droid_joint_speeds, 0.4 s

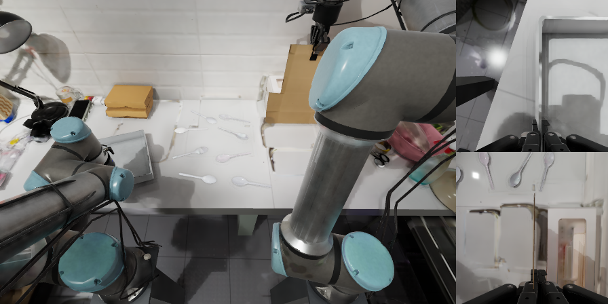R joints 79 -70 64 -81 -91 78, 633 -297 332, -6 0 -100, 100 1 -6, 3. L joints 80 -110 152 -135 -88 61, 281 399 44, 7 3 -100, 95 32 7, 4. Camera -108 9 750, 61 -1 -80, 0 -100 1

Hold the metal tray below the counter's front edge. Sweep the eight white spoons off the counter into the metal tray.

[0.37, -0.07, 0.10, -0.12, 0.01, 0.37, 1.00, -1.06, -0.01, -0.02, 0.09, 0.05, -0.83, 1.00]
